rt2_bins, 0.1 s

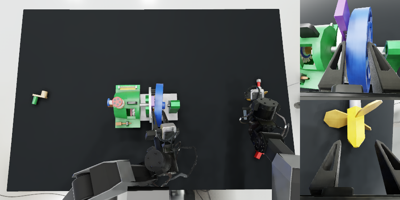R 411 -432 69, 51 -47 -72, -4 -85 52, 44. L 369 -24 167, 93 15 -34, 9 -98 -19, 27. Camera 325 3 853, 14 0 -99, 0 -100 0

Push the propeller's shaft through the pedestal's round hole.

0 128 128 128 128 128 128 134 128 127 127 133 128 130 255
